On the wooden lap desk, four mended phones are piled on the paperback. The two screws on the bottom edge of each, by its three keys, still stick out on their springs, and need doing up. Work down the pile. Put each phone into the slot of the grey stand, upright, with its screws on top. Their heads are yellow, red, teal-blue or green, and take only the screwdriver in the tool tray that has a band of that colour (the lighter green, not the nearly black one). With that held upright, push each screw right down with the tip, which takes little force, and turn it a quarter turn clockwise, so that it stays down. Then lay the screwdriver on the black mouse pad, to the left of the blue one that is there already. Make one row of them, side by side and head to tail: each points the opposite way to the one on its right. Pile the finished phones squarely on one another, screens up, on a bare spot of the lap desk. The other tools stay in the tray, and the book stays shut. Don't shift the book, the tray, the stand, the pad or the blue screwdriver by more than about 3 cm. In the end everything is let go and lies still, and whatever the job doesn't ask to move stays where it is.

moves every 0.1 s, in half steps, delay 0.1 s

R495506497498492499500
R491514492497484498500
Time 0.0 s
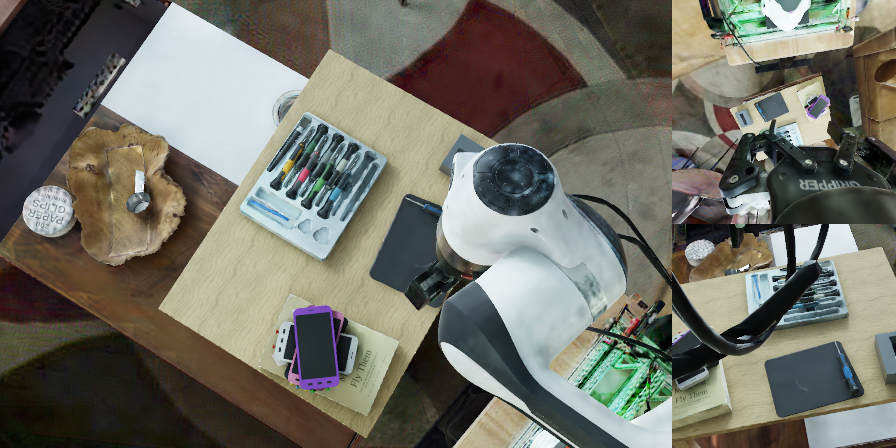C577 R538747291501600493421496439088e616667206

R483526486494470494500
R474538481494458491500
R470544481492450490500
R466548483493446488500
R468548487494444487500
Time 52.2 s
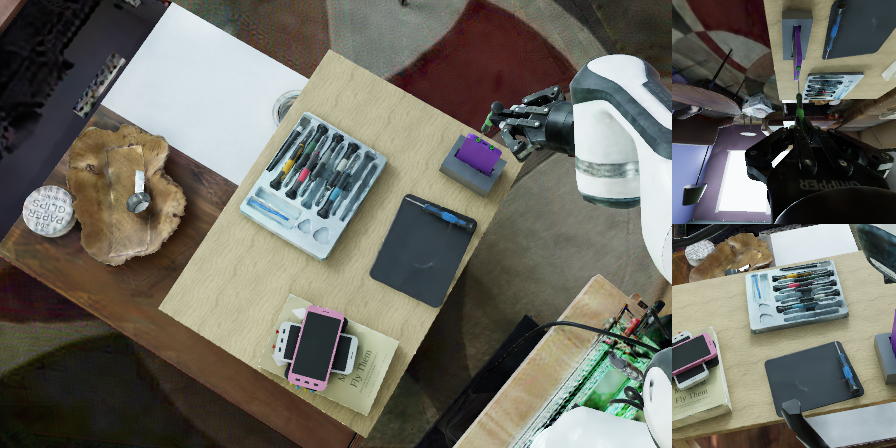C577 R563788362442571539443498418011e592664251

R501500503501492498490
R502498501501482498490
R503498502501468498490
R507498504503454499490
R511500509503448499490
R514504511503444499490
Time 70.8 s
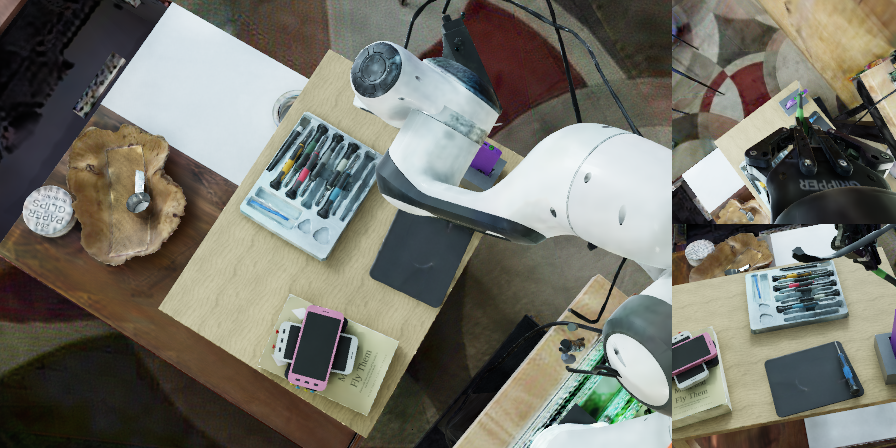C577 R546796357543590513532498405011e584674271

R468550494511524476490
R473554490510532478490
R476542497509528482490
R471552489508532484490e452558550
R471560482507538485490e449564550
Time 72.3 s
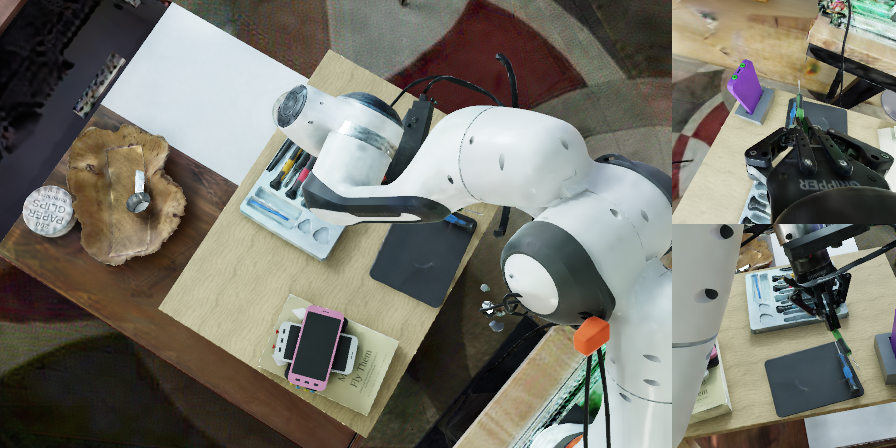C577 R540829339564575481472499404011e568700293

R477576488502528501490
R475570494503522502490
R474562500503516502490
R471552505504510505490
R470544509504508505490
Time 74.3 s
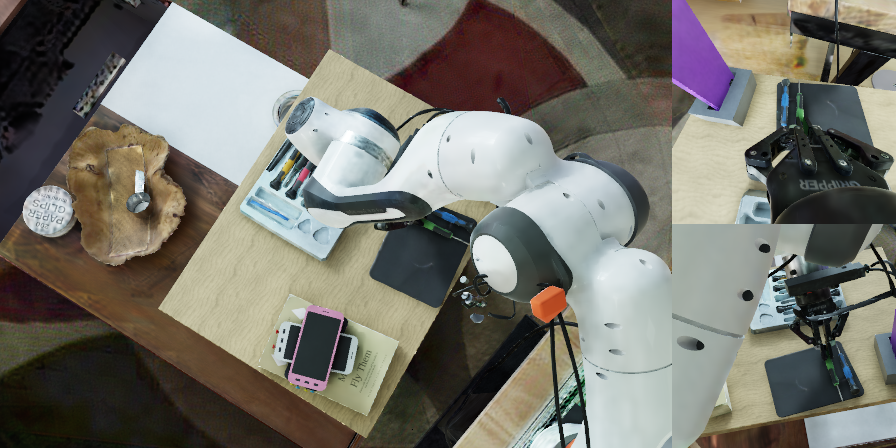C577 R540850335561574471458500409011e564716299

R487504506
R492506502
R496506500
R497504498
R497504498
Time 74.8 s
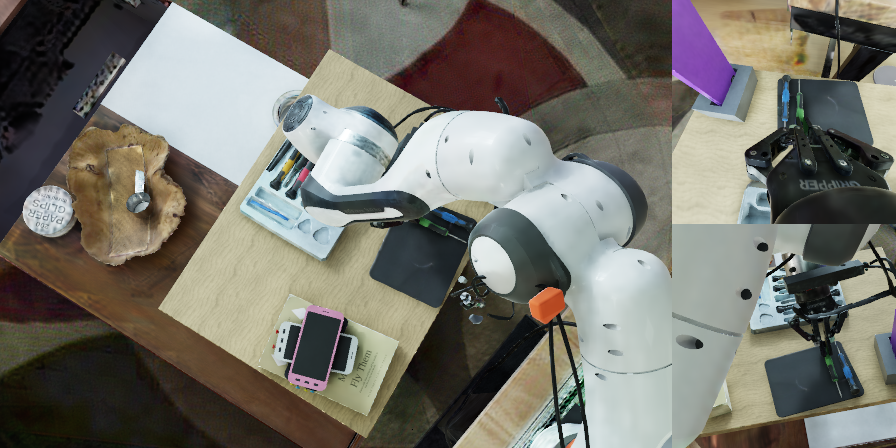C577 R538850337560575472457500410011e563716299

R497504498
R498504499
R498504499
R498504499
R498504499
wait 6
R499502497500500500514
R499502497500500500509
R499502497500500500509
R506494499
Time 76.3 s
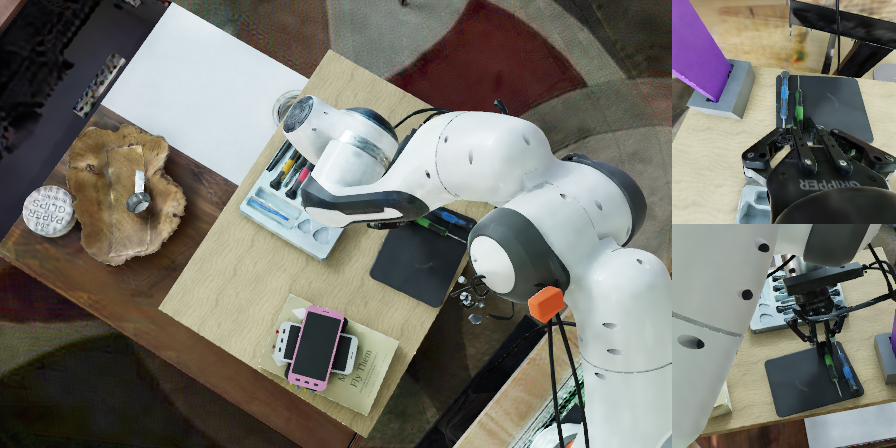C577 R537852336558576472457500410020e563716299

R507490500
R507490500
R507490500
R507490500
R507490500
R507490500
R506490502
R505478503
R502466504
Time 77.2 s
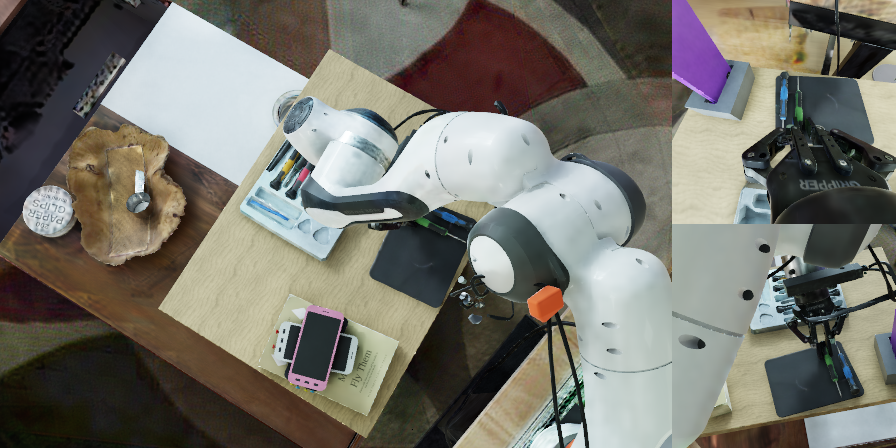C577 R537851336559575472457500410019e563716299

R505436508502496504500
R506408509503492507500
R516392512507482519500
R529386514508472529500
R540398519510464537500
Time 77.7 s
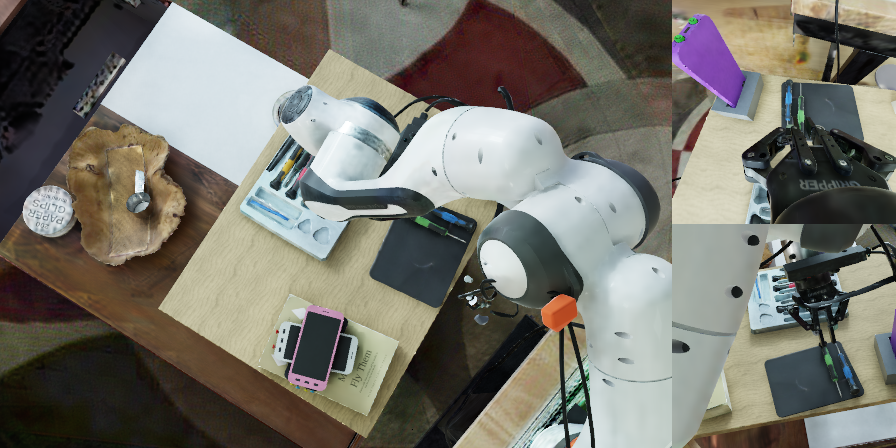C577 R537841339558578475460501409019e566708297

R548410521512458541500
R552426519511456543500
R550436515511454543500
R546442513509454541500
R542446515509454541500
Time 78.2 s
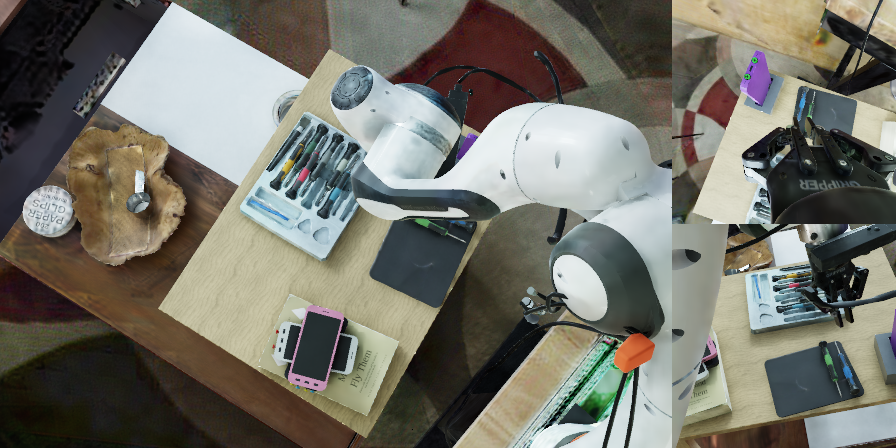C577 R543826346540591490479498402019e580688288

R538450515506454542500
R535452513506456542500
R533454512502458544500e551448435
R530454512501458543500
R528456516499458542500
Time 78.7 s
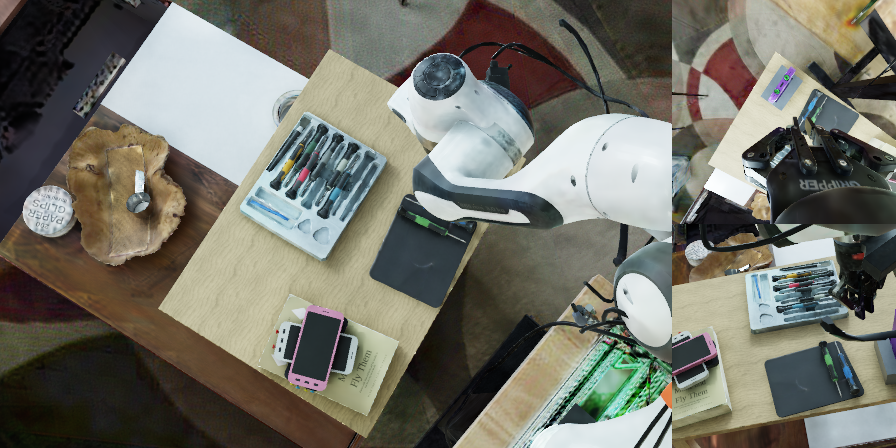C577 R549818352516599498504498400019e592679279

R527458517499456542500
R526462519499458542500
R525466523499458542500
R526472526496458543500
R520476527492458542500
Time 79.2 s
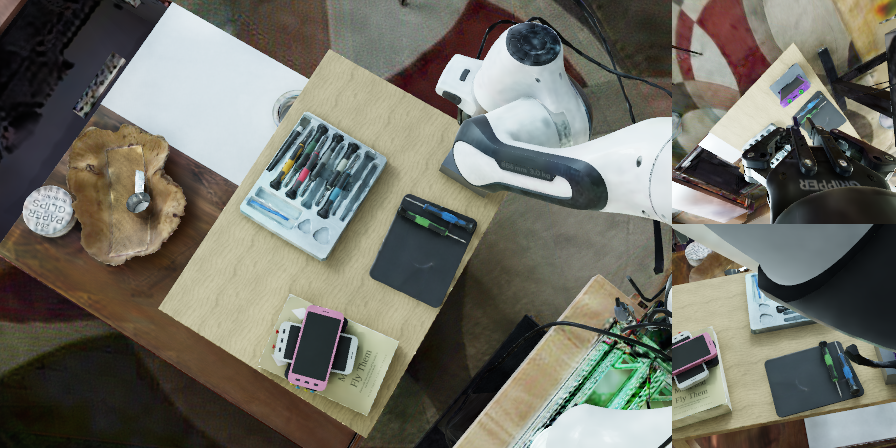C577 R556811356491599495528497404019e603676274

R517480530487458542500
R513480535484460544500
R513482539483460546500
R512484541481460545500
R511488543480460546500
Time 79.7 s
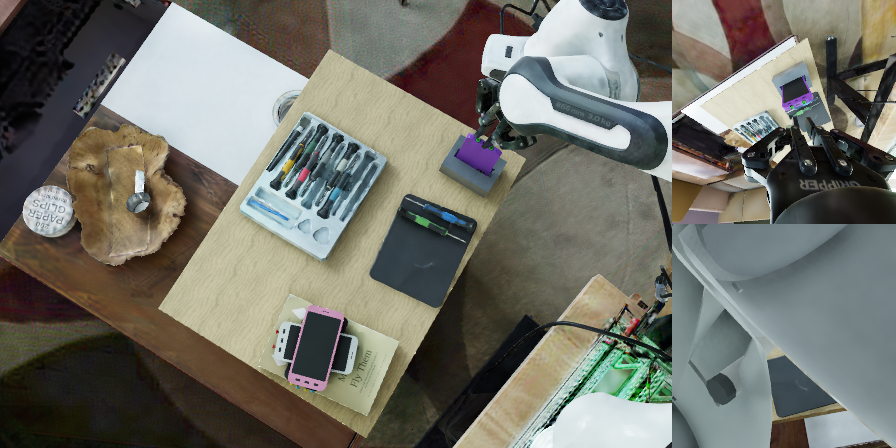C577 R562807360473594480551496414019e616682278

R511490543478462545500
R510494544476462544500
R513500546475462543500
R515514547474462540500
R516528549475462536500
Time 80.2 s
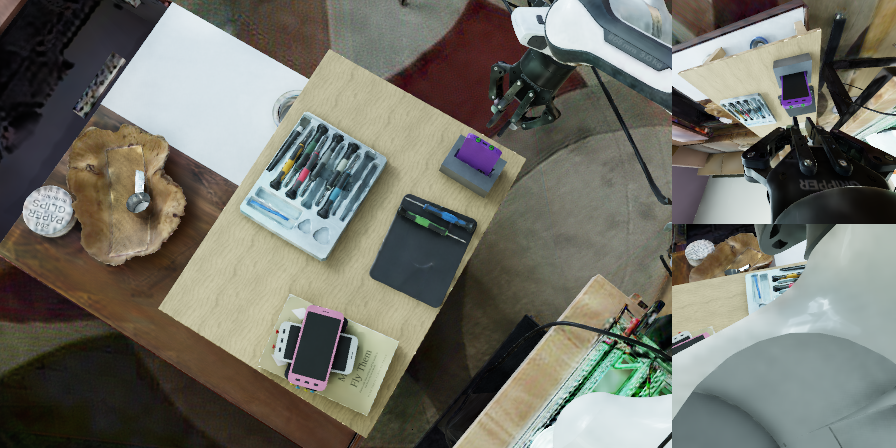C577 R567805363460581457570496429019e625699289

R514546545477468528500
R512554541484476521500
R511554535489482517500
R512544529492484512500
R513530527497488508500
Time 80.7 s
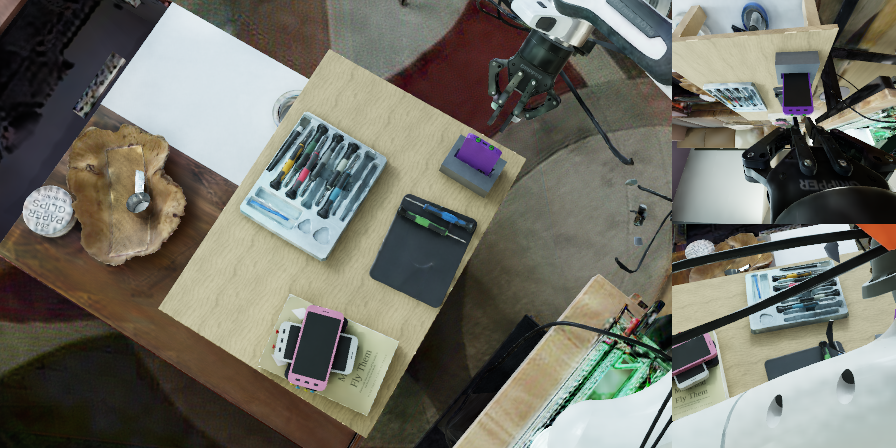C577 R568812367457567439581498441019e622720301

R514522526501492506500
R512520522504494505500
R514520519505494503500
R515522514505494503500
R514524511504494500500
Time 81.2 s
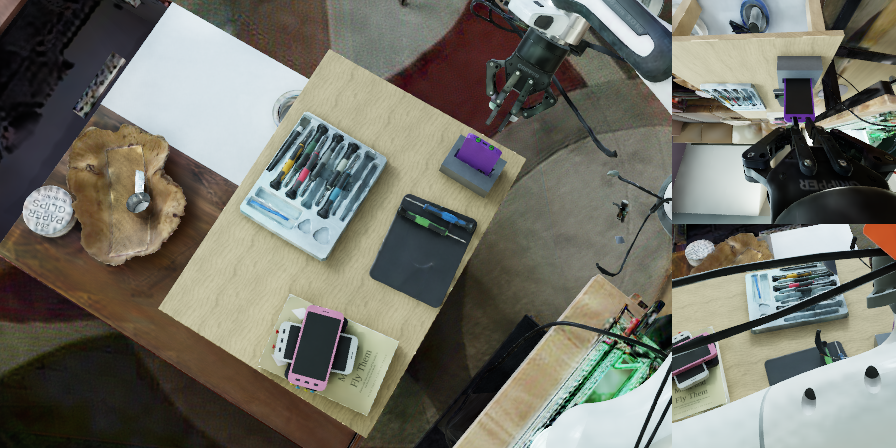C577 R568816368457563436582499443019e619728304

R512520510504494500500
R511514512504494500500
R511510512506494502500
R513506513506494502500
R514506511506496502500
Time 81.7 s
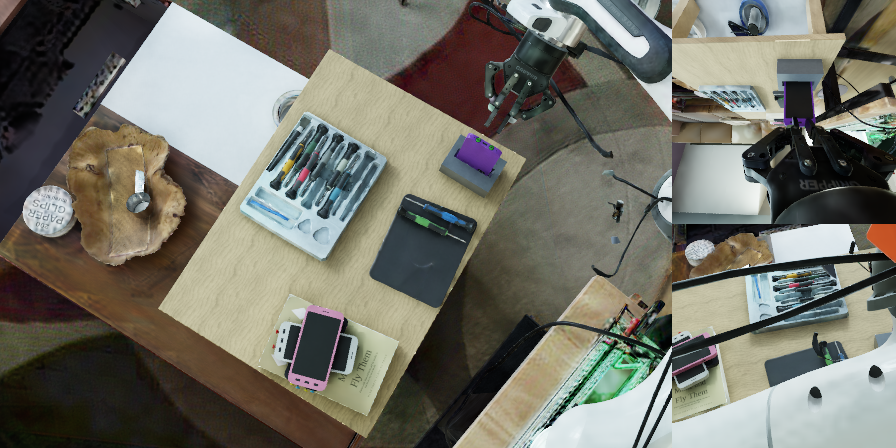C577 R568818368457563435583498444019e618731305

R514506511506496502500
R511506509
R506504506
hold
hold
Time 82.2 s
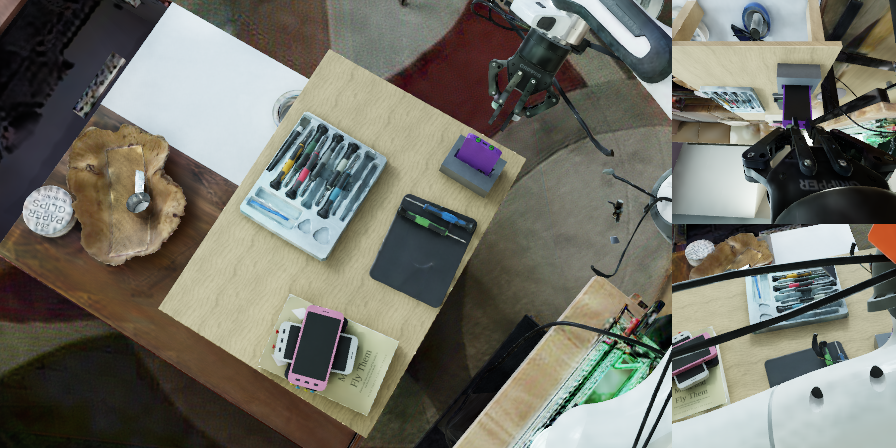C577 R570818370458564436584501445019e618731305

hold
hold
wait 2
R499502497498500499540
R499504494498500499540
R497504493500500500540
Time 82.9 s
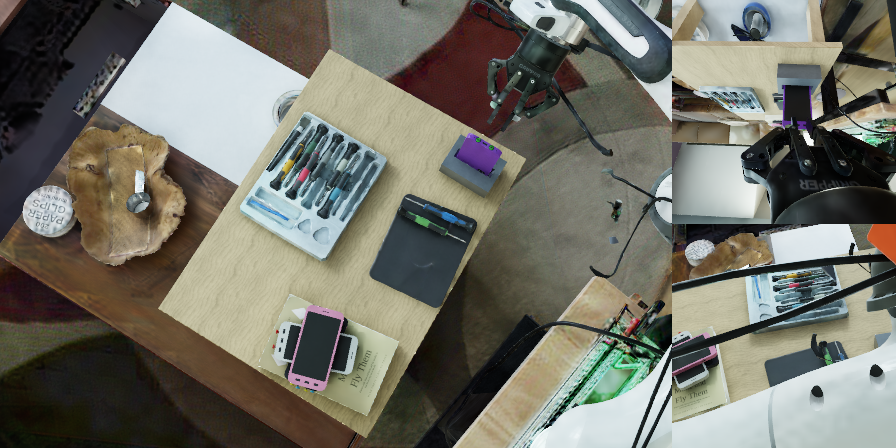C577 R570819370458564436584501445028e618731305

R495506492500500500540
R494506491501500498540
R492508490501500498537
R492510490501500498527
R492510490501500498517
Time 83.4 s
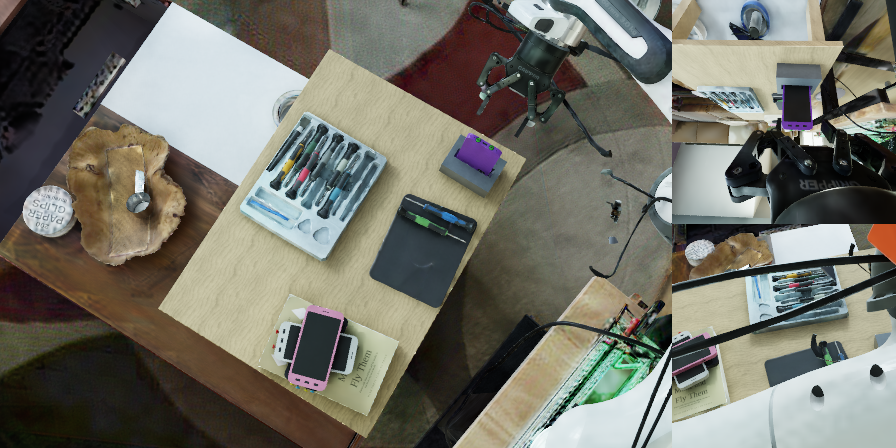C577 R569819369458564435584500446076e617732305

R489514488501502498508
R488520485
R484534480
R482542476
R482542476
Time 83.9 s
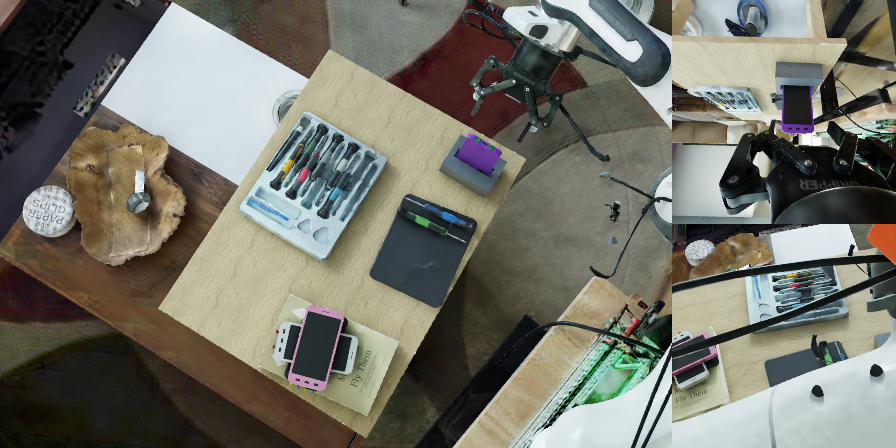C577 R568822367459563434585499447088e618732305

R483538478
R489526484504504500500
R491520485506504499500
R490518486506504499500
R490516486504504500500
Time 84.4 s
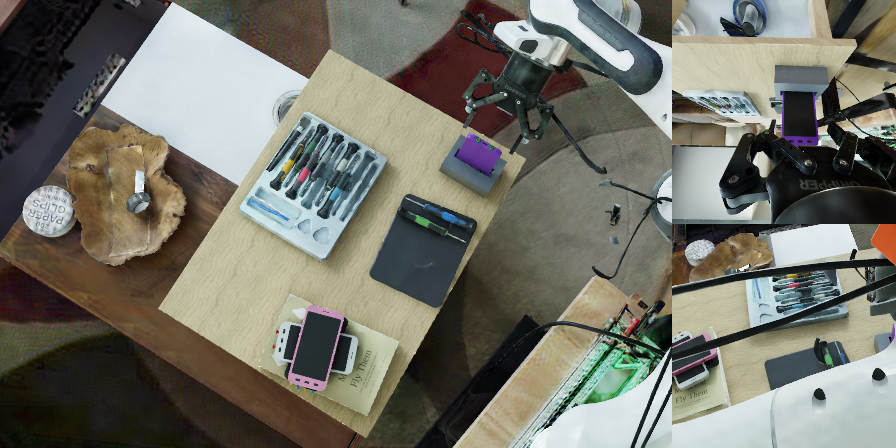C577 R566828364460564434585499447088e619732305

R489514484503504499500
R491510487503504499500
R491510487506506499500
R492510490506506499500
R495508490504506498500
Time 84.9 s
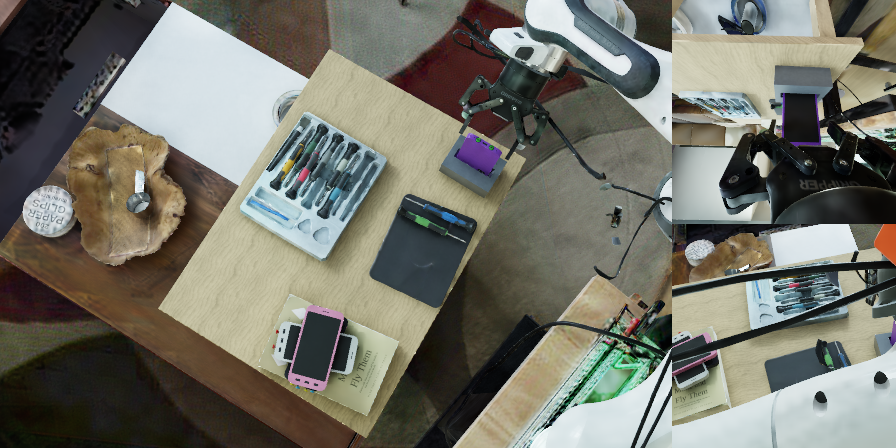C577 R564830362460564434585499447088e619732305

R496502491
R497500493
R496498495504504498500
R496498495504504498500
R495496492
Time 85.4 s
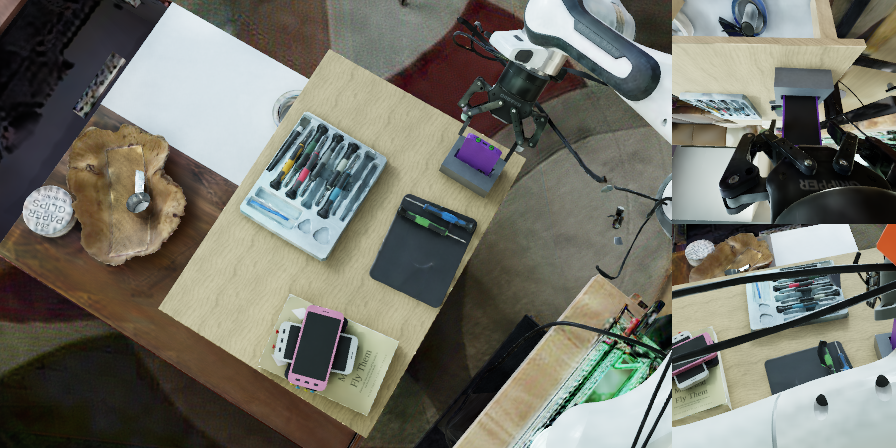C577 R564831362459564435584500446088e620732304

R495496490
R493496488
R494500491
R494502494
hold
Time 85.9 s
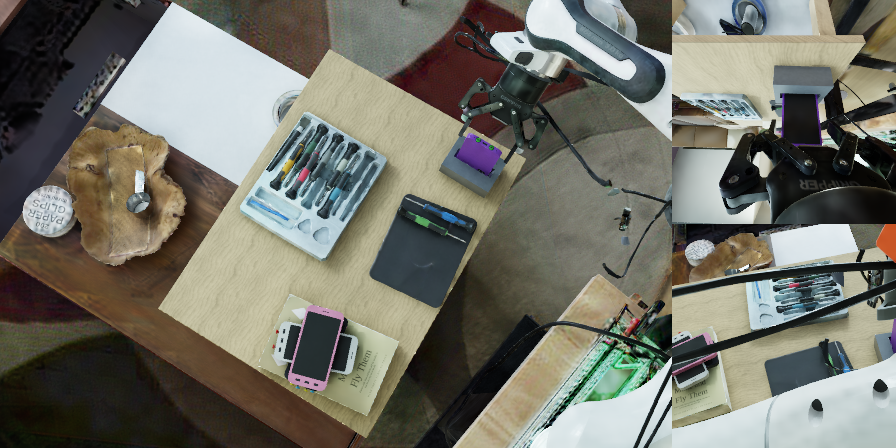C577 R564830361459565436584500446088e622729304

hold
hold
hold
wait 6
R501500503500500500460
R501500503500500500460
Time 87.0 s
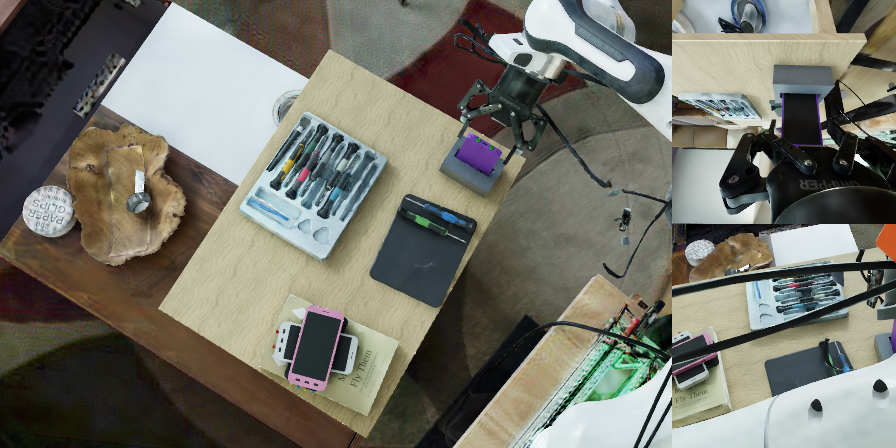C577 R564831360459565436584499446087e622729303

R499500502500500500460
R499500502499500502460
R500500500499500502460
R500500500499500502460
R498500499499500502460
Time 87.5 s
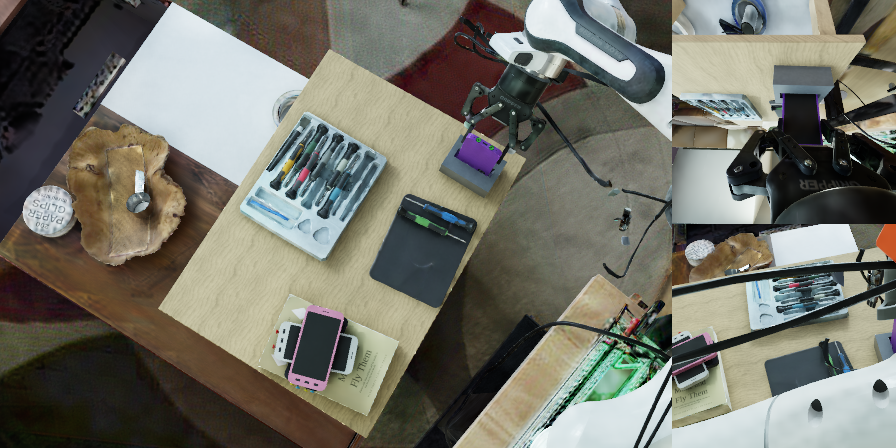C577 R564831361459565436584500445067e622729304

R498500499
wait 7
R499486497
R502472497
R502448497
R502426497
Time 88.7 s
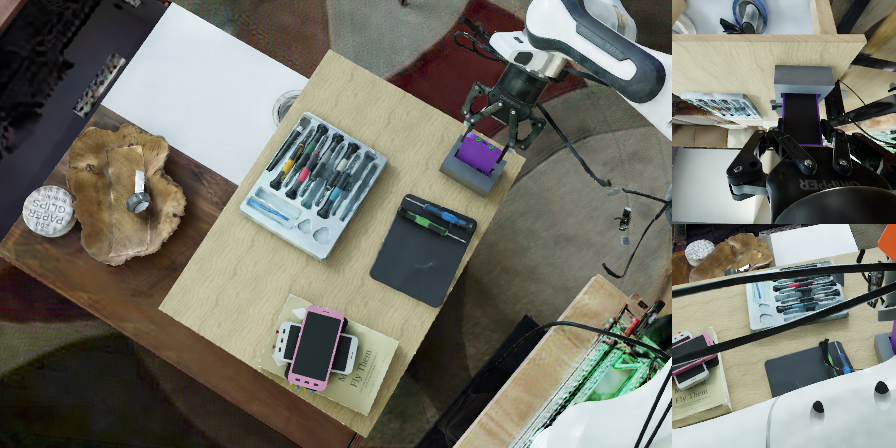C577 R564830361458565436584500445067e622729303

R479414484509500494490
R455408471516500486490
R432430454525500480490
R422456440528500475490
R425480428530500472490
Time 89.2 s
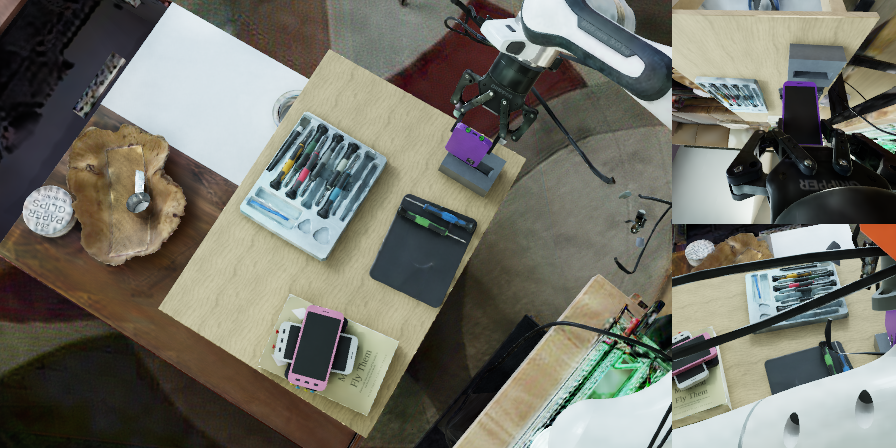C577 R555818361459570441584503446067e623720301

R457494434522500476490
R465504435523500475490
R467508441526502474490e464398456
R454512442532502473490e454398454
R469508449526502474490
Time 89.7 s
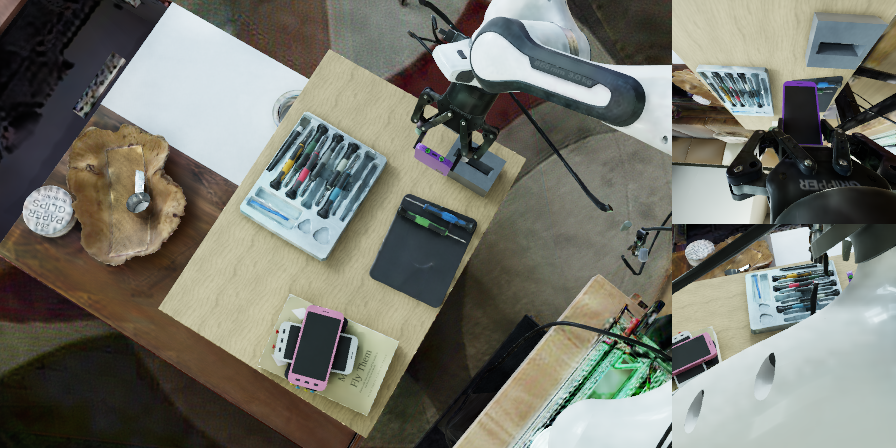C577 R540817353466580451584503446067e619706296

R464506449527500472490
R462508452530502472490
R451512450534502472490
R468510458528502475490
R466510457530502476490
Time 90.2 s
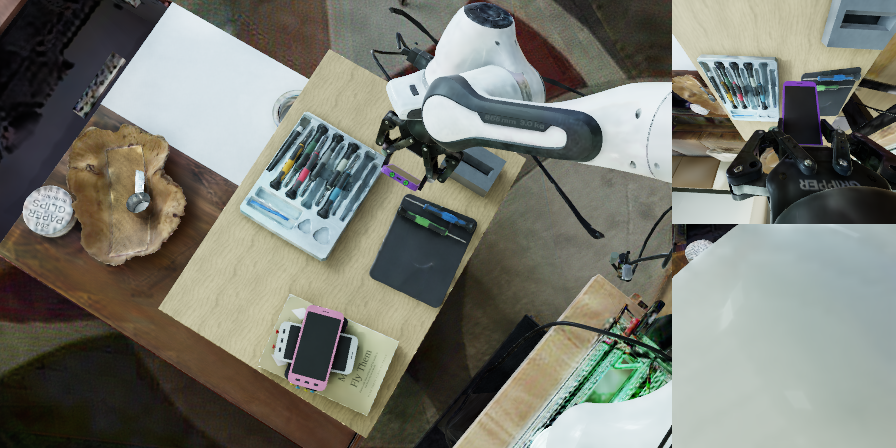C577 R527819345475590464585502447067e610697293

R467512460532502476490
R458516459536502473490
R472514466530502476490
R469512466530502476490
R466512471533504478490
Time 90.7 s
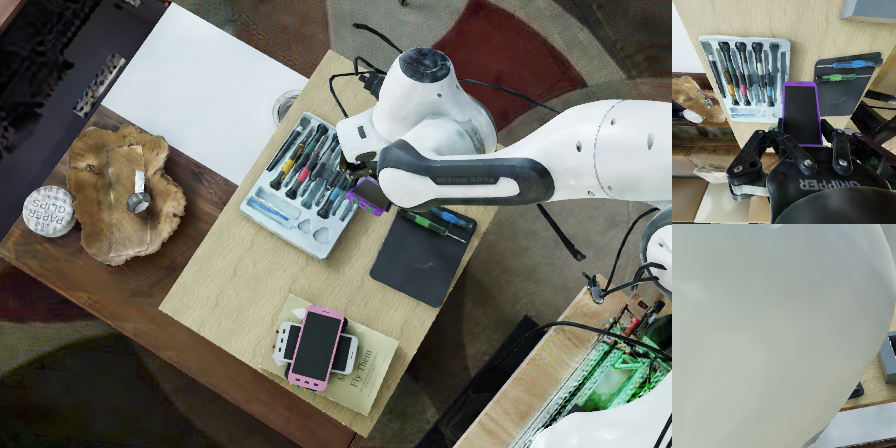C577 R514822337485596476586501448067e599691291

R458514469537504476490
R471508474531504482490
R465506473531504482490
R463506476533504481490
R452508474538504482490
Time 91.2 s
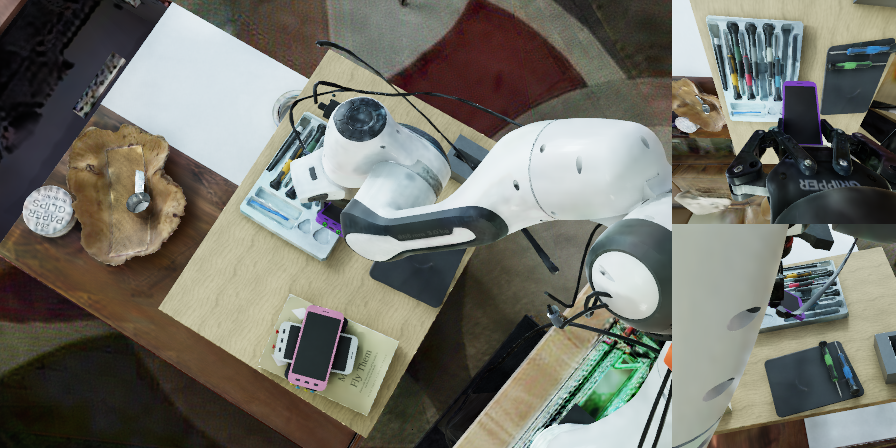C577 R502826331496599490586498448067e584689289

R464504479530502486490
R456502479532502487490
R452500486532504487490
R443504485536504485490
R455502488529504488490e428496461
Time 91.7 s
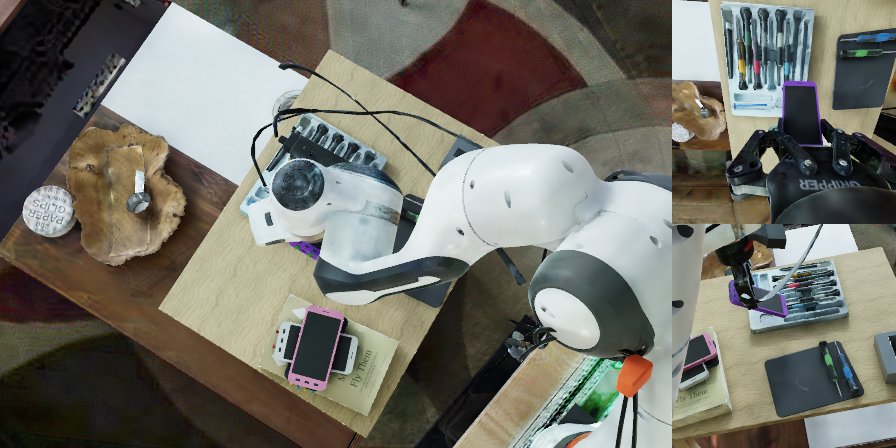C577 R491830324506600507586498449067e569689284

R450506485529502485490
R448510485529502485490
R440516483532502483490
R453514489526504488490
R446518487527504487490
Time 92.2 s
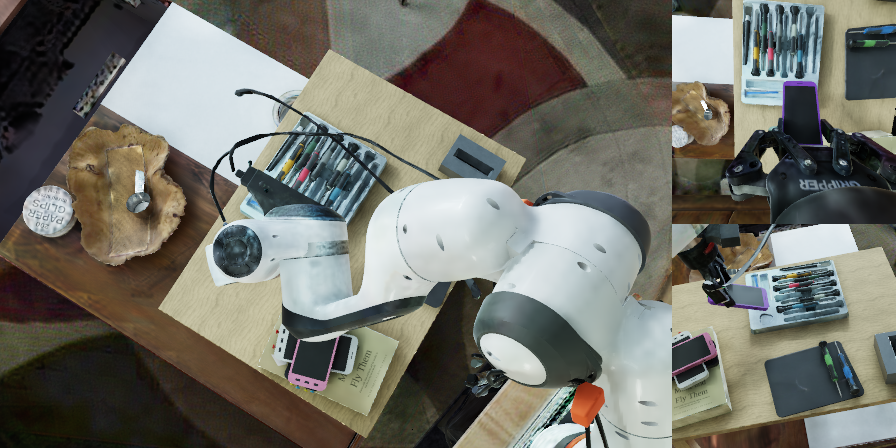C577 R479833317515596523586499449067e555692279

R443520489529504485490
R434524488531502484490
R444520491526502488490
R440524490526502488490
R439526492529502488490
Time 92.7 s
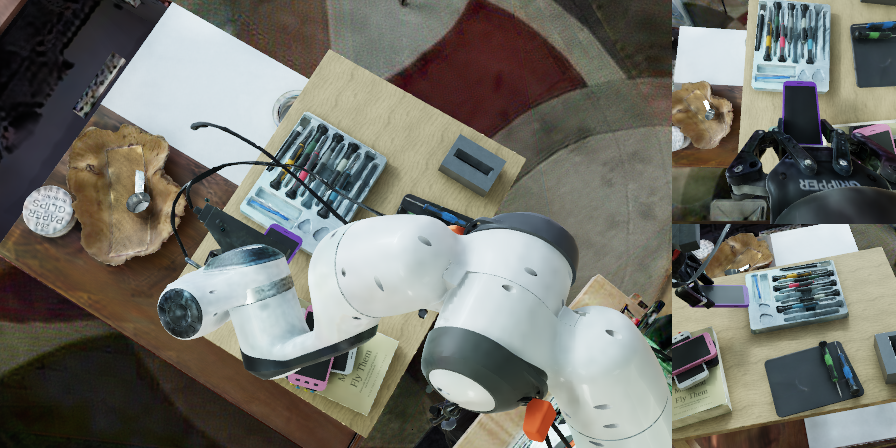C577 R468838310523590536586498449067e541700274

R430528491532502487490
R442522494525502490490
R445526493525502490490
R450526501524502492490
R452526505523502493490
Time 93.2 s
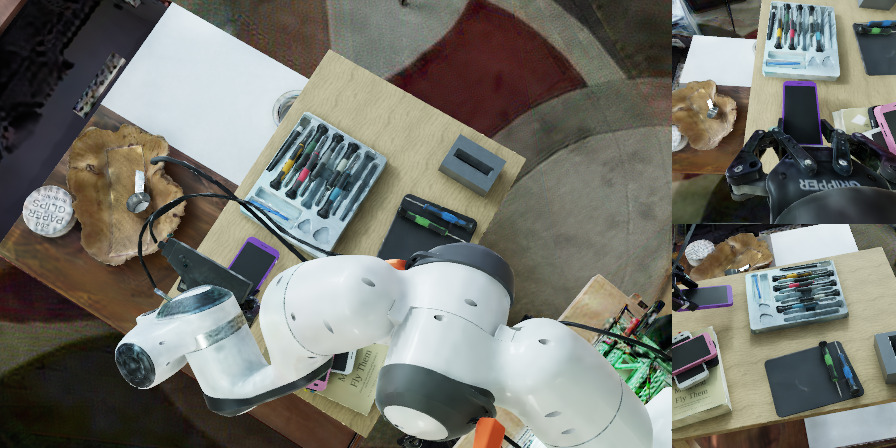C577 R457843305530583547586498449067e529711268

R462520507519502496490
R470520509517502496490
R479518515513502499490
R484512518510502499490
R491510518510502499490
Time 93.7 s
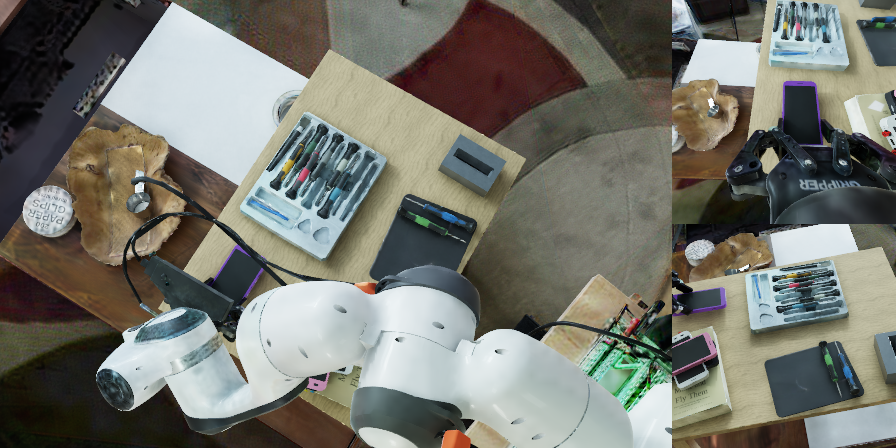C577 R452850303533579552586498449067e523721264

R494506517510500499490
R495502516509500501490
R495500516509500501490
R496502514509500501490
R496506514508500503490
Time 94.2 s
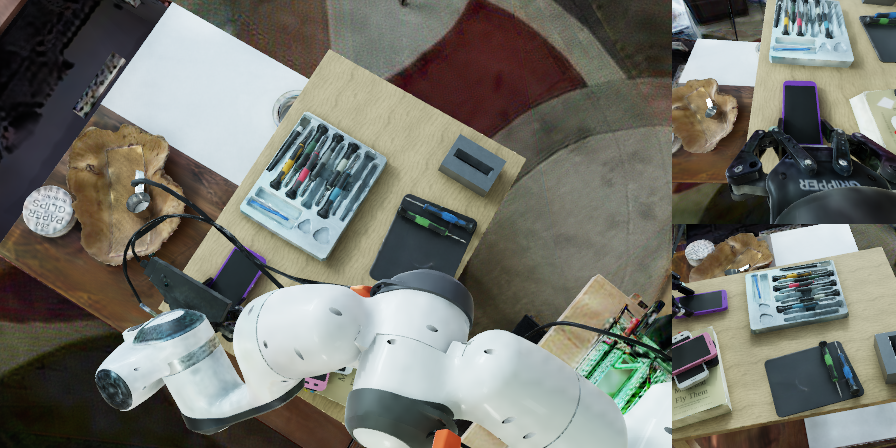C577 R451853303534578553586498448067e522725263

R496508514506500502490
R497508512506500502490
R497506512506500502490e493504488
R497504512506500502490
R497506512
